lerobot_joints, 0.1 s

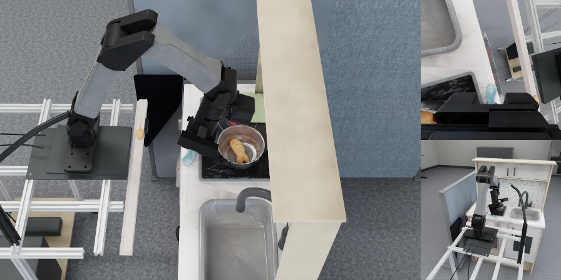R joints -3 116 76 -69 16 103, 288 -19 86, -33 -26 -91, -93 26 26, 14. Camera 323 -844 1266, 1 58 -81, 100 0 1
{"j1.pos": -2.6, "j2.pos": 116.1, "j3.pos": 75.6, "j4.pos": -68.7, "j5.pos": 16.0, "j6.pos": 103.2, "grip.pos": 18}

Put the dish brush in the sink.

{"j1.pos": -2.6, "j2.pos": 116.0, "j3.pos": 76.0, "j4.pos": -69.1, "j5.pos": 16.0, "j6.pos": 103.2, "grip.pos": 0}
